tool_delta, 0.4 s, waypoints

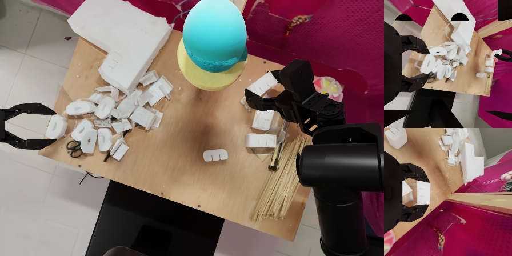R 183 656 145, -36 81 46, 79 0 61, 72. L -399 675 28, 57 82 1, 2 0 -100, 68. Camera 749, 0 100 4, 100 0 0

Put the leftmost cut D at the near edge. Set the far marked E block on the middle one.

R469487476517499474487 L544525526497500506487
